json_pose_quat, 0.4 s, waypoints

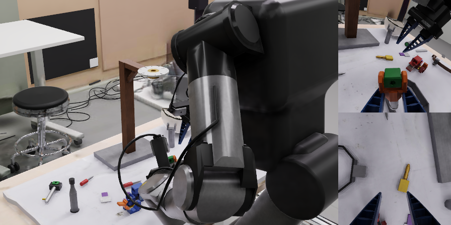R 347 -98 84, 18 33 -92, 97 -22 11, 38. L 240 66 108, 64 -74 -21, -66 -67 34, 22. Camera -554 884 768, 65 -65 -40, -71 -70 0
{"right": {"position": [0.347, -0.098, 0.084], "rotation": [0.073, -0.760, -0.620, -0.180], "gripper": 0.038}, "left": {"position": [0.240, 0.066, 0.108], "rotation": [0.359, 0.754, -0.194, 0.515], "gripper": 0.022}}

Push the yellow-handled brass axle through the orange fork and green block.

{"right": {"position": [0.366, -0.114, 0.051], "rotation": [0.095, -0.846, -0.498, -0.166]}, "left": {"position": [0.241, 0.066, 0.108], "rotation": [0.360, 0.754, -0.193, 0.515], "gripper": 0.000}}
